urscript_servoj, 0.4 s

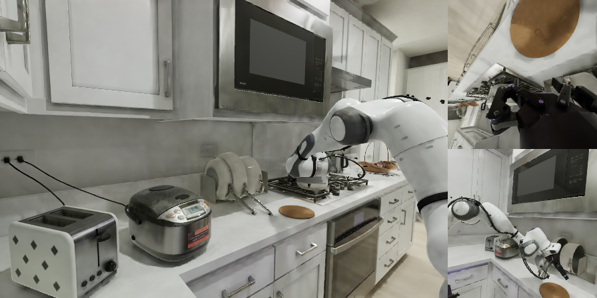R joints -12 32 -25 -99 12 168 3, 669 -464 136, 45 -43 -78, 69 72 0, 87. Camera 1 592 440, 79 -61 -9, -62 -79 1
servoj([-0.2045, 0.5665, -0.4315, -1.7323, 0.2074, 2.9333, 0.0575])
rq_move(0)

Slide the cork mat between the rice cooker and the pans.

servoj([-0.2584, 0.7643, -0.4054, -1.4639, 0.2287, 2.7519, 0.1199])
rq_move(1)
